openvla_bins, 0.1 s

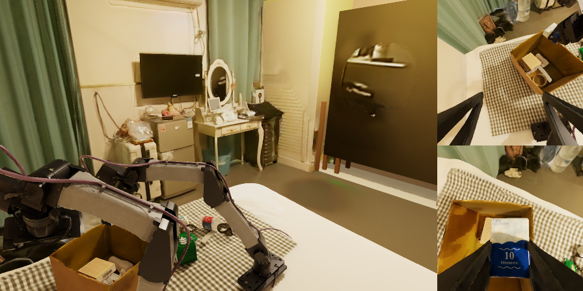R -386 255 937, -53 71 46, 40 -28 87, 45. L -414 218 634, -40 56 73, 86 -3 50, 89. Camera 772, 0 -95 -32

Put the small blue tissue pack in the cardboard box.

121 130 121 128 128 133 115 128 128 128 128 128 128 255
